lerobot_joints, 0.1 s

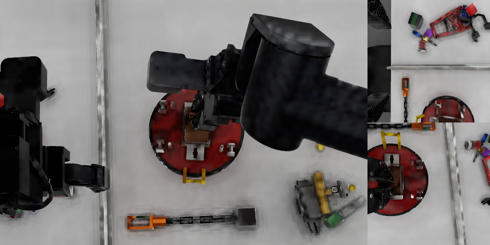R joints -66 -26 83 -91 -25 63 40, 460 -37 133, 4 27 -96, 99 -13 1, 6. L joints -51 56 -61 -115 154 38 88, 343 176 230, 1 -6 -100, -4 -100 5, 99. Camera 203 11 1071, 25 -2 -97, -8 -100 0
{"right_j1.pos": -66.3, "right_j2.pos": -25.9, "right_j3.pos": 83.3, "right_j4.pos": -91.4, "right_j5.pos": -25.2, "right_j6.pos": 62.7, "right_j7.pos": 39.5, "right_grip.pos": 6, "left_j1.pos": -50.9, "left_j2.pos": 55.7, "left_j3.pos": -61.2, "left_j4.pos": -114.9, "left_j5.pos": 154.3, "left_j6.pos": 37.9, "left_j7.pos": 87.6, "left_grip.pos": 100}

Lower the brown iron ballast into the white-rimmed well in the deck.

{"right_j1.pos": -65.9, "right_j2.pos": -25.8, "right_j3.pos": 83.5, "right_j4.pos": -90.9, "right_j5.pos": -25.1, "right_j6.pos": 62.2, "right_j7.pos": 39.4, "right_grip.pos": 0, "left_j1.pos": -50.9, "left_j2.pos": 55.7, "left_j3.pos": -61.2, "left_j4.pos": -114.9, "left_j5.pos": 154.3, "left_j6.pos": 37.9, "left_j7.pos": 87.6, "left_grip.pos": 100}
